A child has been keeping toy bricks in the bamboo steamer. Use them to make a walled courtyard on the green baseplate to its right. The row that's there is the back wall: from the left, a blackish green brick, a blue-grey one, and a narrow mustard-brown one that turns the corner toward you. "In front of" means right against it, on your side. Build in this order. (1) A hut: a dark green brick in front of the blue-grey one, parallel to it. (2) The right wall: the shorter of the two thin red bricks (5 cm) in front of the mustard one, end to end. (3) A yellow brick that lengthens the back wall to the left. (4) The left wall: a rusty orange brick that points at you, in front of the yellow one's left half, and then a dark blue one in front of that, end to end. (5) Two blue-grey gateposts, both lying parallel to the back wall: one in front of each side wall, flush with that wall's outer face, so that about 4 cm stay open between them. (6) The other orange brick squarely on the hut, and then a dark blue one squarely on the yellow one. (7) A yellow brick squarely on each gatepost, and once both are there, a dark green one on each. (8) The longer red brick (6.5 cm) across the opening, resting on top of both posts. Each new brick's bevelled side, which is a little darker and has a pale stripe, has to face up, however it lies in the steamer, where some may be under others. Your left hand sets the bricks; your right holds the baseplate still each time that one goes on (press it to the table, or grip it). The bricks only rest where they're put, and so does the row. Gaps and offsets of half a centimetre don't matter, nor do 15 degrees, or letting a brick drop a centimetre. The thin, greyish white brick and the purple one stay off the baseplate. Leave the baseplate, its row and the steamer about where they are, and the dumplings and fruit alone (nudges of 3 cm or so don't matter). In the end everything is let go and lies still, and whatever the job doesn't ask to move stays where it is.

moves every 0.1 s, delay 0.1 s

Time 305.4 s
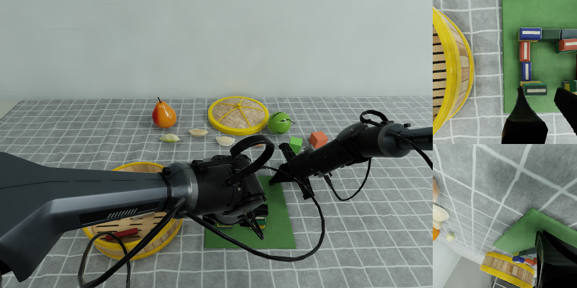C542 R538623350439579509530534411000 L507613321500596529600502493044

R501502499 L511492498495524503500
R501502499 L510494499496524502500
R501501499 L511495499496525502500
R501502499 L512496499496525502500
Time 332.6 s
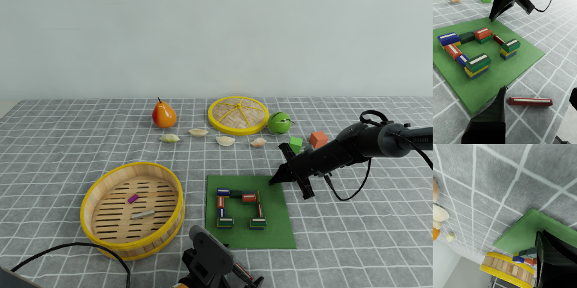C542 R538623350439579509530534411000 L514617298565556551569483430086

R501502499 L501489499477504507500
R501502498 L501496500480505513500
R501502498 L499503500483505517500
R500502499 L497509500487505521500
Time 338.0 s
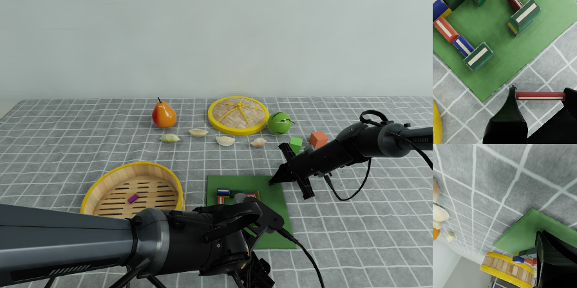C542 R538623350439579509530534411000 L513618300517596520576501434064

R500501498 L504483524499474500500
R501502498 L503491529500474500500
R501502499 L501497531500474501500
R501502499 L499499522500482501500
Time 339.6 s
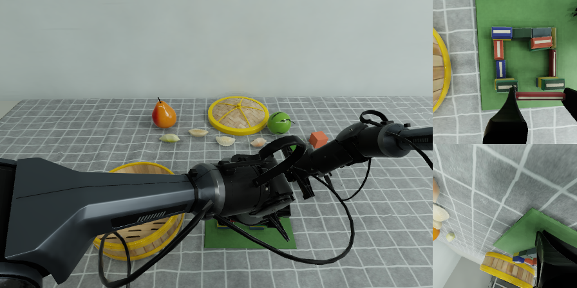C542 R538623350439579509530534411000 L517612320502596529600499495064

R500502498 L499501505
R501502499 L499501503
R501502499 L499501503
R501501499 L499501503
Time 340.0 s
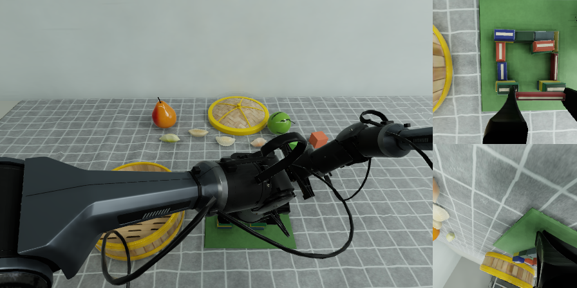C542 R538623350439579509530534411000 L516612321501596529600500497064

R501502498 L499501503
R500502498 L500500502
R500502498
R501502498
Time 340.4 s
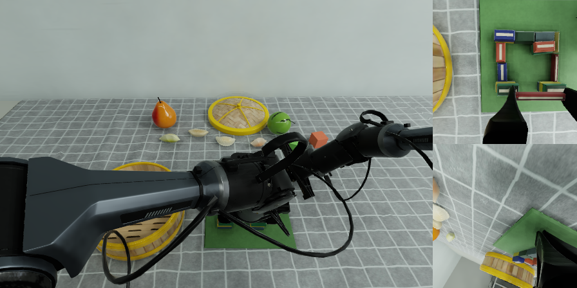C542 R538623350439579509530534411000 L516612321501596529600500497064

R501501499
R501502499
R501502499 L499503501
R501502498 L498506502
R500502498 L498506502
R500502498 L498508501
R501502498 L499510500
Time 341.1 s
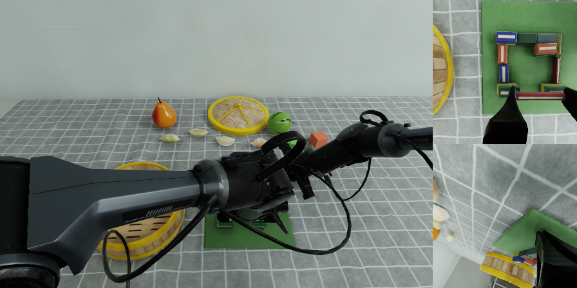C542 R538623350439579509530534411000 L516613322500596529600501498064

R501502499 L500510499
R501502499 L500509499
R501501498 L500507499
R500501498 L500505499
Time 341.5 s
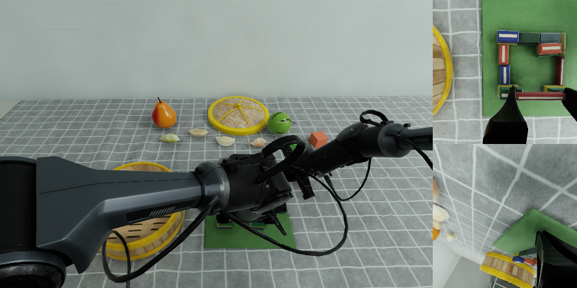C542 R538623350439579509530534411000 L515615322500596529600501498064

R500502498 L500504499
R501502499 L500504499
R501502499 L500504499
R501502499 L500503499
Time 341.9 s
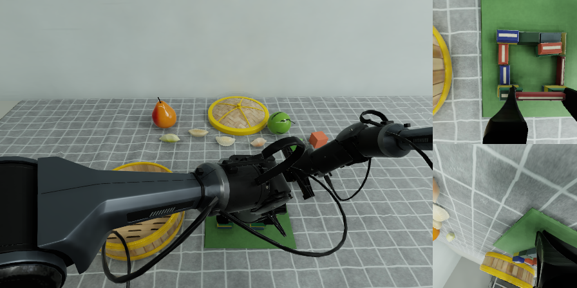C542 R538623350439579509530534411000 L516615322500596529600501498064

R500501498 L500502499
R501502498
R501502499
R501501499
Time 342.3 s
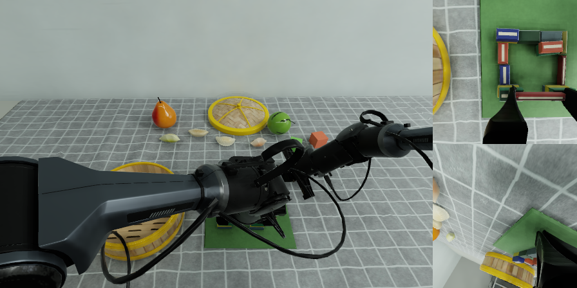C542 R538623350439579509530534411000 L516616322500596529600500497064

R500502498 L500500500500500500515
R500502498 L500500500500500500515
R501502499 L500500500500500500509
R501502499
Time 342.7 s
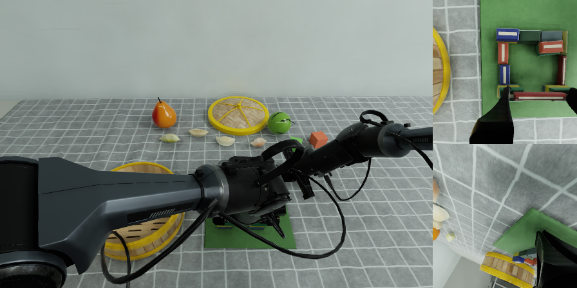C542 R538623350439579509530534411000 L515616322500596529600500497077

R501502499
R501502498
R501502498
R500501498
R500501498 L500496500
R501502499 L500492500
R501502499 L500484500
R501502499 L500477500
R500502498 L499471497503503498500
R500502498 L496469493505507496500
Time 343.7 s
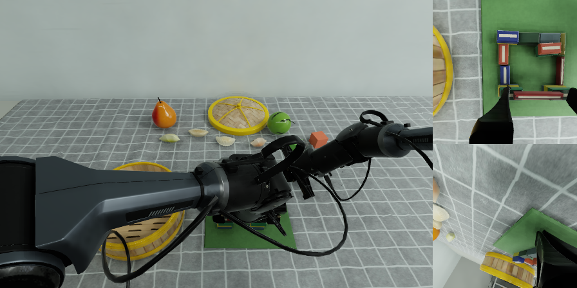C542 R538623350439579509530534411000 L515614322500596529600501497078

R502494498 L491474488507509494500
R504487498 L489480483507511495500
R504488498 L495487486506509496500
R504484498 L496488487506508496500
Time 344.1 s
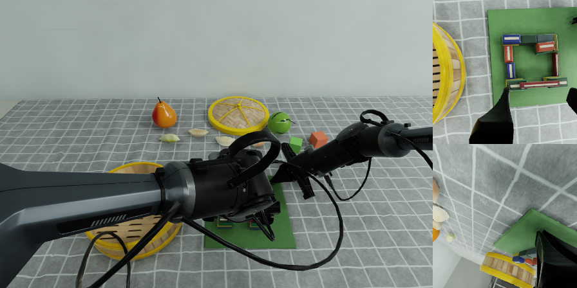C542 R538623350440579509530533410000 L511607319506594535599497490078

R504480499 L496489488506508496500
R504477499 L495489487506507496500
R502477500 L497490490504505496500
R501476501 L499491491504504496500
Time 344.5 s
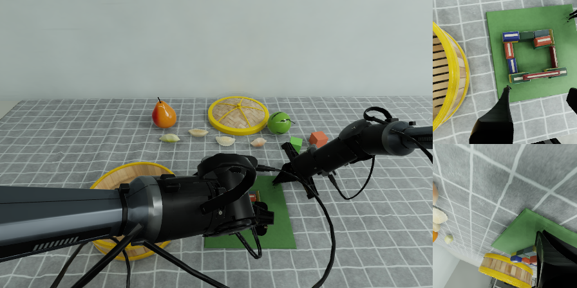C542 R540622349441581508531531410000 L509605315511591539598495483078

R500477501 L499491492504504497500
R500476501 L498491492504505497500
R501476500 L498491492504505497500
R501476500 L498491492504505497500
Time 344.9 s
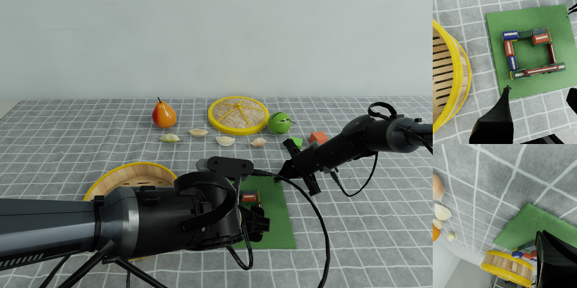C542 R540619349441580508530531410000 L507604313514590541598494479078

R501479500 L500492493503503497500
R500482501 L502493495502502498500
R499484501 L503494497
R499484501 L503495498
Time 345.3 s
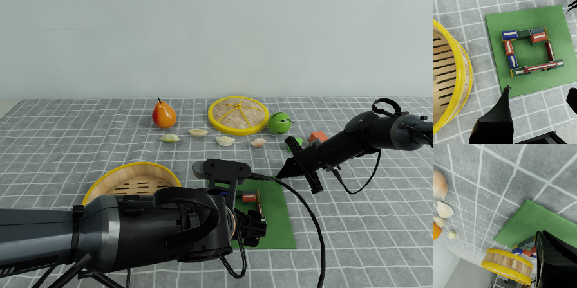C542 R541617349441581508531531410000 L506603312516589543597494476078

R499485500 L502495498
R499485500 L502495498
R499488500 L502495498
R499492500 L501497499
